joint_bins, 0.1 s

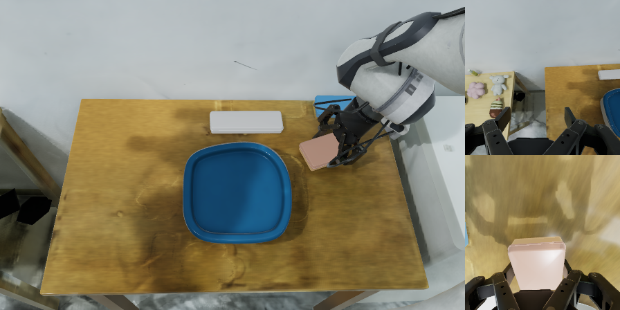R joints -10 24 5 -131 33 140 38, 480 -277 14, -13 39 -91, -94 -33 0, 77. L joints 4 -65 5 -161 3 126 8, 352 359 409, 51 2 -86, -3 -100 -3, 88. Camera 4 6 852, 49 -6 -87, -3 -100 5

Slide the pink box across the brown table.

128 123 128 119 131 131 125 109 128 128 128 128 128 128 128 255
